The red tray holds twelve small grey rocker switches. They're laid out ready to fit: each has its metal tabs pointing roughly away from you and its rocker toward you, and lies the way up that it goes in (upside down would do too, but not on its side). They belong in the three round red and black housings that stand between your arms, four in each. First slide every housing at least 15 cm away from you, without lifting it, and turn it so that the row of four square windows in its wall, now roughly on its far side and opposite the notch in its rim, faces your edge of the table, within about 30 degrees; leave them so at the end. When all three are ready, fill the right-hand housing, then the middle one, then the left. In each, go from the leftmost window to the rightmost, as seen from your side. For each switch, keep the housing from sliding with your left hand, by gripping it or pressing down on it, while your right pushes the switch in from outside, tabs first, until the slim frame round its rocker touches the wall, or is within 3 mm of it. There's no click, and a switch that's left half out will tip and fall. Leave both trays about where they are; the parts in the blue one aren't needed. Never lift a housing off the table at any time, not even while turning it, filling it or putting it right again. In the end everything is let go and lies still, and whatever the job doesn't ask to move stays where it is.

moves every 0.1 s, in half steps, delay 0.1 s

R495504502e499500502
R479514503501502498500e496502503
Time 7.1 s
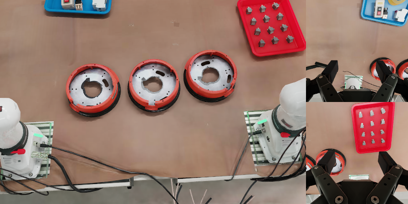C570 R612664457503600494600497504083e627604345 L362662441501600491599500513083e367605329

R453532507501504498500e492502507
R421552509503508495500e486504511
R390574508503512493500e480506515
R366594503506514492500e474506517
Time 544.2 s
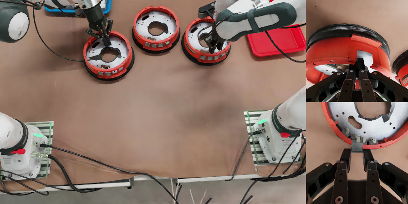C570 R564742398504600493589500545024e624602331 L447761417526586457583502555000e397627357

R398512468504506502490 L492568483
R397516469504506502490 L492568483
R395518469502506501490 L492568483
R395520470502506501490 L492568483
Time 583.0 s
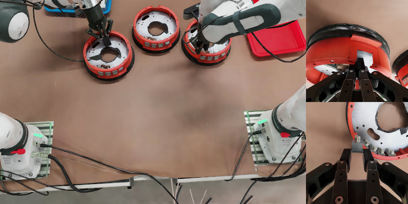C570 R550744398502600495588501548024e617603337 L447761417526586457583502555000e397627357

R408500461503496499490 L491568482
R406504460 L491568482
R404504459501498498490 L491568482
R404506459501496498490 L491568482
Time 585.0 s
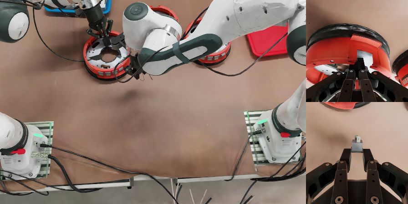C570 R484742370497600497576504565024e587617342 L447761417526586457583502555000e397627357

R434576513508498493490 L491568482
R452568513508498493490 L491568482
R465566514507500494490 L491568482
R474556517508502497490 L491568482
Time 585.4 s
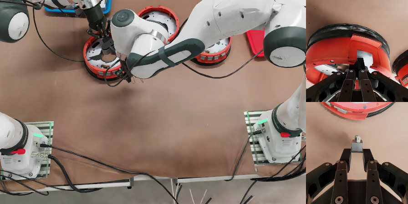C570 R477752369499600496575504566024e579623345 L447761417526586457583502555000e397627357

R483542517508502497490 L491568482
R483528523510502498490 L491568482
R479518530511502496490 L491568482
R475508535510502498490 L491568482
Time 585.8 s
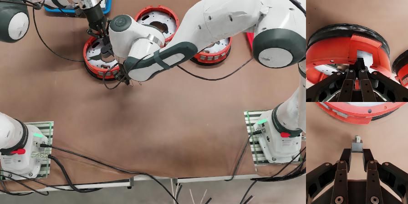C570 R475757371499600496575504566024e575627347 L447761417526586457583502555000e397627357

R475506535511502496490 L491568482
R482506529509500495490 L491568482
R486506524507500494490 L491568482
R492504521507500494490 L491568482
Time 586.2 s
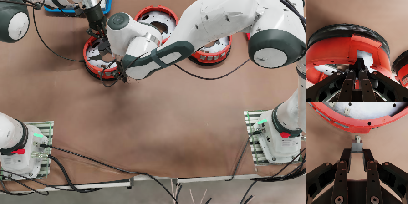C570 R472757373497600496575504566024e574629347 L447761417526586457583502555000e397627357

R494504522508500493490 L491568482
R497502521508500493490 L491568482
R497502521508500493490 L491568482
R496504522508498493490 L491568482
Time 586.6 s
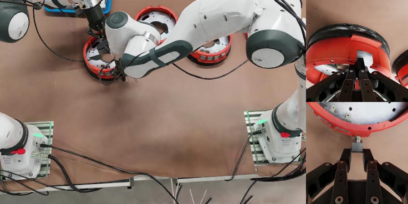C570 R471757375497600497576504565024e573630348 L447761417526586457583502555000e397627357

R496504522508498493490 L491568482
R496504522508498493490 L491568482
R498504519506498492490 L491568482
R499504517506498492490 L491568482
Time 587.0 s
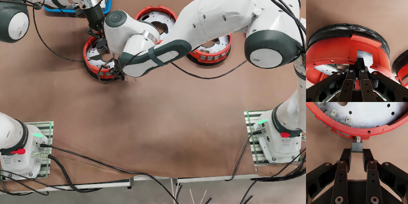C570 R470757376497600497576504565024e573631348 L447761417526586457583502555000e397627357

R501504516505498494490 L491568482
R502504514507498494490 L491568482
R503504512507498494490 L491568482
R503504512507498494490 L491568482
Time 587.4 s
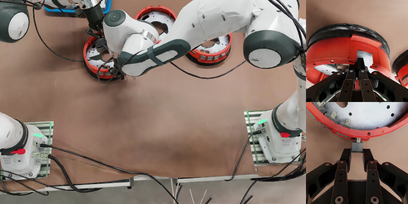C570 R470757376498600497576503565024e572631348 L447761417526586457583502555000e397627357

R502504510505498494490 L491568482
R501504507504500495490 L491568482
R498502504 L491568482
L491568482
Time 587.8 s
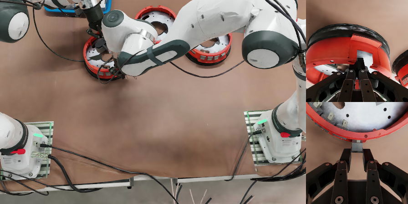C570 R470758378500600499575501567024e571632348 L447761417526586457583502555000e397627357

L491568482
L491568482
L491568482
L491568482
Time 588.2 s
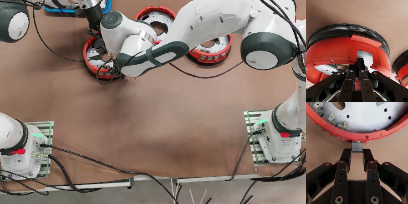C570 R470758377500600500575500566024e571632348 L447761417526586457583502555000e397627357

L491568482
L491568482
R500498500 L491568482
R499498502 L491568482
L491568482
R498498504 L491568482
L491568482
R498500504 L491568482
R496500503 L491568482
R496502503 L491568482
R496502505 L491568482
R496502505 L491568482
R496502505 L491568482
R496504505 L491568482
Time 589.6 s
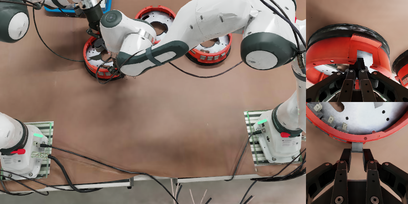C570 R470757379501600500575500566024e571632348 L447761417526586457583502555000e397627357

R494504504 L491568482
R494506504 L491568482
R494504504 L491568482
R496504505 L491568482
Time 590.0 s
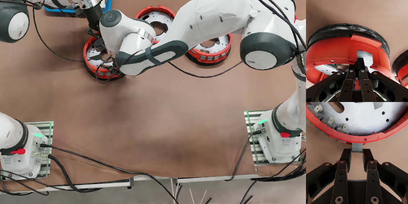C570 R469757379501600500575500566024e571633348 L447761417526586457583502555000e397627357

R496502503 L491568482
L491568482
L491568482
L491568482
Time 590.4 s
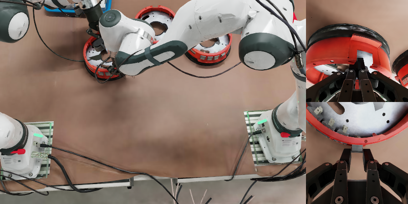C570 R469758379501600500575500566024e570633348 L447761417526586457583502555000e397627357

L491568482
L491568482
L491568482
R498500504 L491568482
R496500505 L491568482
R495500506 L491568482
R493500506 L491568482
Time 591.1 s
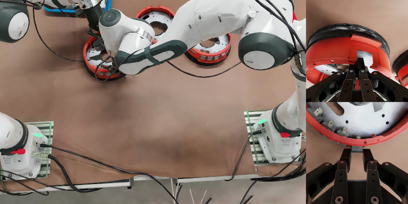C570 R468758380501600500575500566024e570634349 L447761417526586457583502555000e397627357

R494500504 L491568482
R494500504 L491568482
R493500506 L491568482
R493500506 L491568482
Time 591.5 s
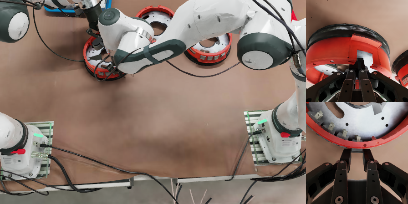C570 R468758381501600500575500566024e570635349 L447761417526586457583502555000e397627357

R493500506 L491568482
R493500506 L491568482
R495500502 L491568482
R497500501 L491568482
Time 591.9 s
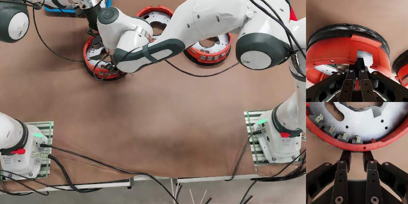C570 R467758382501600500575499566024e569635349 L447761417526586457583502555000e397627357

L491568482
L491568482
L491568482
L491568482
L491568482
L491568482
L491568482
L491568482
L491568482
L491568482
L491568482
L491568482
L491568482
L491568482
L491568482
L491568482
L491568482
L491568482
L491568482
L491568482
L491568482
R497502501 L491568482
R500504500 L491568482
R500504500 L491568482
R500504500 L491568482
R500504500499500502514 L491568482
R500504500499500502507 L491568482
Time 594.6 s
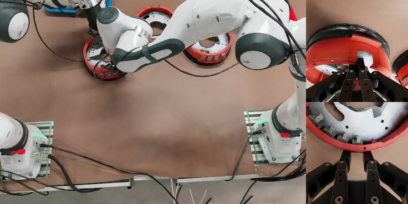C570 R467758382501600500575499566024e569635350 L447761417526586457583502555000e397627357

R500504500499500502518 L491568482
R501502498500500500512 L491568482
R502502496500502500509 L491568482
R502502496 L491568482
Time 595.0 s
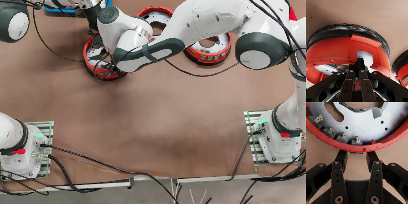C570 R467758382500600500575500566042e569636350 L447761417526586457583502555000e397627357

R502502496 L491568482
R502500496 L491568482
R502500496 L491568482
R502500496 L491568482
R502500496 L491568482
R502500496 L491568482
R502500496 L491568482
R508502488 L491568482
R514502480500504500500 L491568482
R518502471500510500500 L491568482
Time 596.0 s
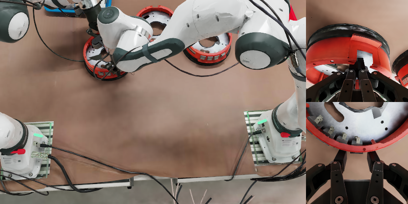C570 R467758382500600500575500566042e569636350 L447761417526586457583502555000e397627357

R524498467500514500500 L491568482
R526492473501512498500 L491568482
R525486479501508498500 L491568482
R526480488 L491568482
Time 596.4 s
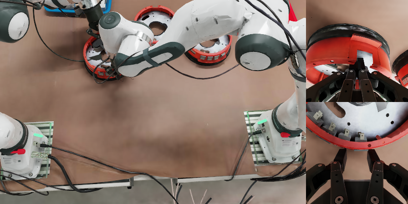C570 R467761378499600499579501561042e569635349 L447761417526586457583502555000e397627357

R524478491 L491568482
R523480493 L491568482
R523480493501500498460 L491568482
R519482491501500498460 L491568482
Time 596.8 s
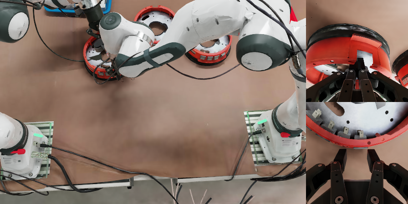C570 R468760378500600500580501560041e570634348 L447761417526586457583502555000e397627357

R514486493501500498460 L491568482
R509494495499500497475 L491568482
R503500499498500499489 L491568482
R502504501 L491568482
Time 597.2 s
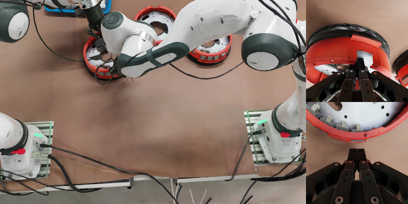C570 R470758377500600500580500560001e571632347 L447761417526586457583502555000e397627357

R499506502 L491568482
R496504503 L491568482
R495504502 L491568482
R495502502 L491568482
R495502502 L491568482
R495502502 L491568482
R492502507 L491568482
R488502512 L491568482
R486504516 L491568482
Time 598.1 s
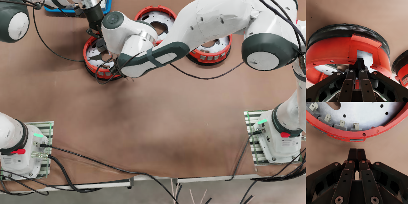C570 R470758377500600500580500560000e571632347 L447761417526586457583502555000e397627357

R483504518 L491568482
R484506515 L491568482
R483506512 L491568482
R483506512 L491568482
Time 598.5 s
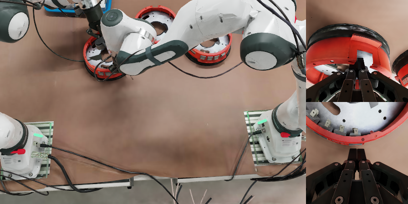C570 R469758380500600500580500560000e571633348 L447761417526586457583502555000e397627357

R484506510 L491568482
R486506511 L491568482
R489506510 L491568482
R490506507 L491568482
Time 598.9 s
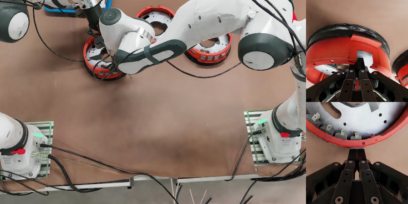C570 R468758380500600500580500560000e570634348 L447761417526586457583502555000e397627357

R491504505 L491568482
R494504504 L491568482
R494504504 L491568482
R494504504 L491568482
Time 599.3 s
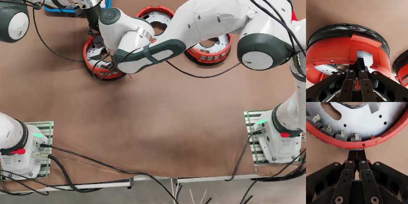C570 R468758381500600499580500560000e570634349 L447761417526586457583502555000e397627357

R495504502 L491568482
R496502503 L491568482
R496502503 L491568482
R496502503 L491568482
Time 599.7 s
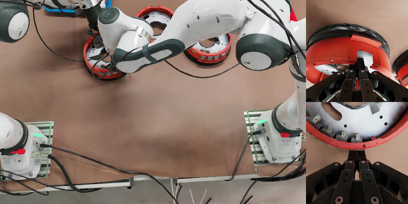C570 R467758381501600499580500560000e569635349 L447761417526586457583502555000e397627357

R503502495 L491568482
R509500486 L491568482
R514484480502500501514 L491568482
R518470475502500501509 L491568482
R522446473502500501524 L491568482
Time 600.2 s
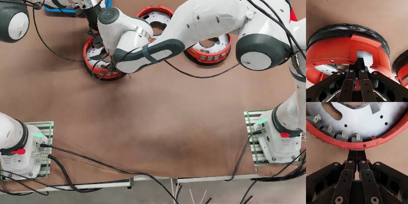C570 R467758380501600499580500560013e570634349 L447761417526586457583502555000e397627357

R524422472502500501512 L491568482
R531410472503500499528 L491568482
R538406471501502498516 L491568482
R539430474501502498513 L491568482
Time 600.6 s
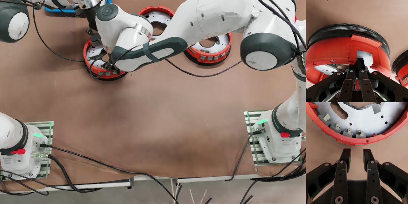C570 R466747379499600499579501561038e572631347 L447761417526586457583502555000e397627357

R537456478 L491568482
R534478480 L491568482
R531490481 L491568482
R528492482 L491568482
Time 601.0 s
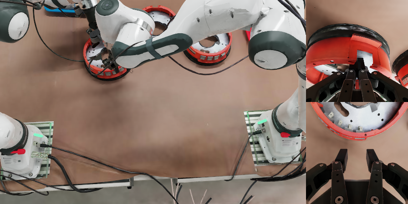C570 R467744378499600500579501561038e574628346 L447761417526586457583502555000e397627357

R527490484 L491568482
R525490485 L491568482
R521490488 L491568482
R515494492 L491568482
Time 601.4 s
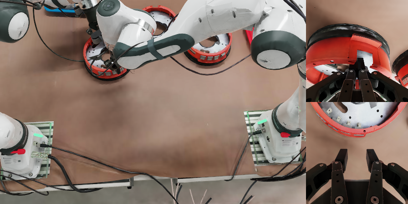C570 R470743377500600499579500561038e575627345 L447761417526586457583502555000e397627357

R508500497 L491568482
R500504500 L491568482
R496506505 L491568482
R493506506 L491568482
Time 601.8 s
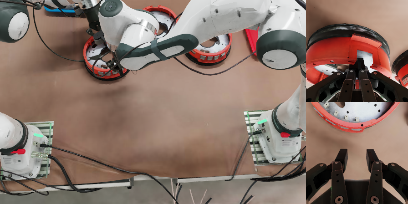C570 R472743376501600499580500560038e577625345 L447761417526586457583502555000e397627357

R491504505 L491568482
R491504505 L491568482
R491504505 L491568482
R492504503 L491568482
R493506501 L491568482
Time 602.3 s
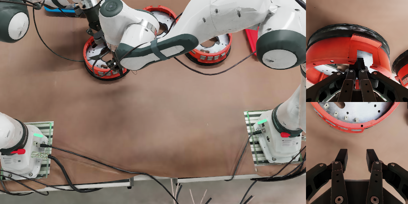C570 R472742376500600500580500560038e577625345 L447761417526586457583502555000e397627357

R493506501 L491568482
R495506502 L491568482
R495504502 L491568482
R495500502 L491568482
R495498502 L491568482
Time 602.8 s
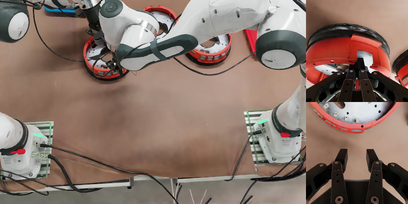C570 R471743376500600500580500560038e576625345 L447761417526586457583502555000e397627357

R495498502 L491568482
L491568482
L491568482
L491568482
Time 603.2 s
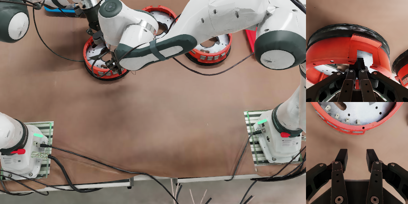C570 R470743376499600500580501560038e576626345 L447761417526586457583502555000e397627357

R504500500 L491568482
R504498500 L491568482
R504498500 L491568482
R523486498499504497506 L491544482
R543476498499510497506 L491520482
R565460497499516497518 L491490482
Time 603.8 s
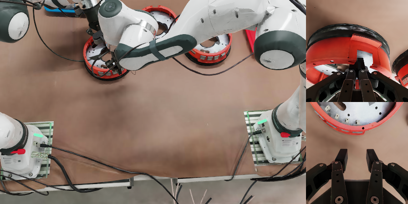C570 R471743377500600500580500559044e577625345 L447761417526586457583502555000e397627357

R587446494500520500512 L491460482
R600438489500520500512 L491436482
R620428485500524500512 L490396484
R634422483499528502512 L485366484
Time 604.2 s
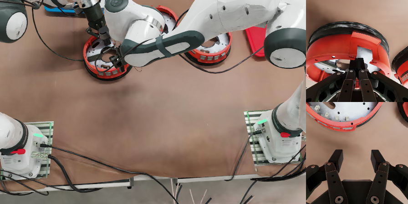C570 R479737378501600500586499551057e583619343 L447756417527586457583502555000e395624355

R628430483499526502520 L469364486507500503517
R616440484499522502511 L457376489511500505517
R598452484499518502508 L451398486511498505516
R584464486497514501507 L439418485513498506528
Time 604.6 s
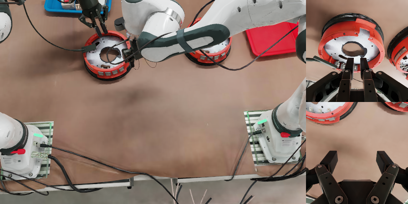C570 R492728377500600501591500541077e595611339 L443737418525588460584501555017e391617347

R577470487498514499506 L427432486515498509526
R570472488498512499506 L425440487515500509524
R556478489500510500500 L426442488518498509536
R543484489499506502500 L433446488516498508525
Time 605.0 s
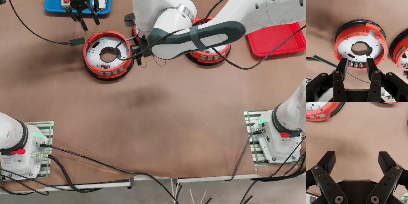C570 R500724377501600500593499536083e601608336 L431727419519592467583502555051e385611339

R534490489 L442454488517498506524
R527494490 L452462489515500505511
R523496493 L465474490514500504500
R523494493 L471480491512500503514
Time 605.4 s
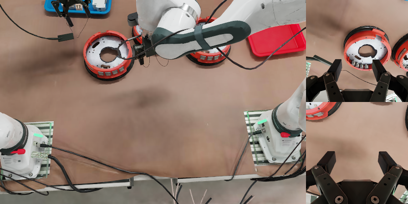C570 R501724376501600500593499536083e603607335 L424721419516594471583503555068e381608334

R519494493 L477484492510498502514
R513492495 L479486492511498501513
R504494495 L481486493511500501500
L481486493511500501500
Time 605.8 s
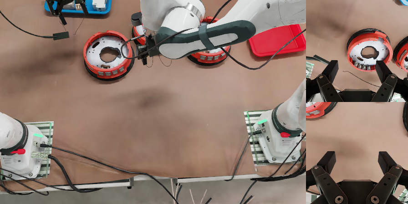C570 R504723376501600500594500535083e605606335 L421719420514595474583503555082e379606332

R494502499 L483486494511500501500
R493506501 L483486494509500500500
R495506502 L488488492509498500500
R495504502 L493492492507498499500
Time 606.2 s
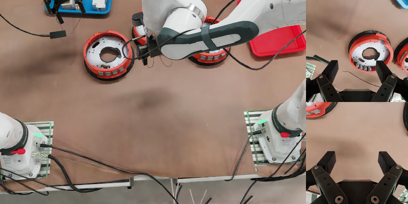C570 R504722375500600500594500535083e606605334 L419718420513596476583503555082e378606330

R495504502 L495494491507500499500
R495504502 L497496492505500498500
R495504502 L497498492505500498500
R495504502 L499498493505500498500
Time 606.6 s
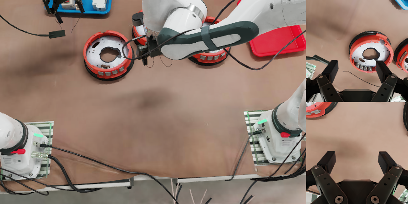C570 R504722375500600500594500535083e606605334 L418717420513596476583502555082e378605329

R495504502 L499496493
R495504502 L499496493
R495502502 L500496496
R495500502
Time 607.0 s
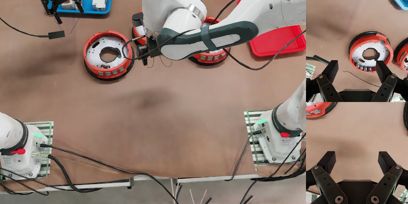C570 R504723375500600500594500535083e606606334 L418717419514597478583501556082e377605327

R496498503
R496498503 L504504502
L503504504
L503504504
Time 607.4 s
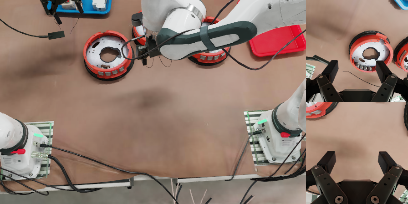C570 R503723376500600500594500535083e606606335 L418717418514597478583500556082e376604327

L500502504
L500502504
L500502504
L500502504
L500502504
L500502504
L500502504
L500502504
L500502504
L500502504
L500502504
L500500504
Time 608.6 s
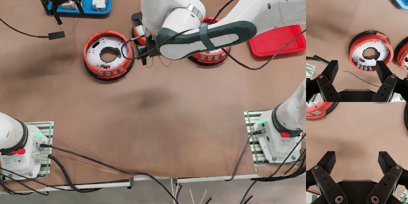C570 R503723376500600500594500535083e606606335 L418717419514597478583501555082e376604327

hold
hold
hold
hold
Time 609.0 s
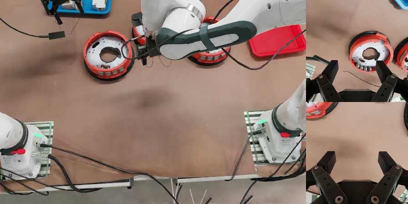C570 R503723376500600500594500535083e606606335 L418717419514597478583501555082e377604327

done
